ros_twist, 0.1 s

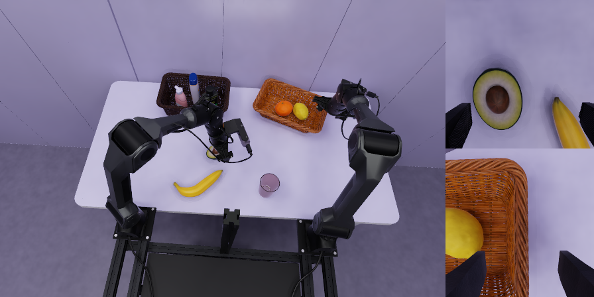R 449 -371 131, 39 -10 -92, -37 -93 -6, 62. L 269 33 107, 5 -15 -99, -93 -37 1, 96. Camera -185 19 953, 47 1 -88, 7 -100 2

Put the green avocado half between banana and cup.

right_twist: {linear: {x: 0.000, y: 0.000, z: 0.000}, angular: {x: 0.00, y: 0.00, z: 0.00}}
right_gripper: {position: 0.062}
left_twist: {linear: {x: 0.026, y: 0.030, z: -0.006}, angular: {x: 0.04, y: -0.01, z: 0.03}}
left_gripper: {position: 0.097}
